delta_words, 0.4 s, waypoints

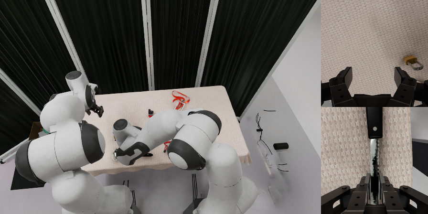R -192 1119 418, -1 100 -5, -1 -5 -100, 11. L -387 956 596, 0 100 -1, 97 0 -23, 61. Camera 1156, 0 83 56, 100 0 0

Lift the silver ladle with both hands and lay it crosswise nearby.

R right 1 up 1 tipaway 0 close 7
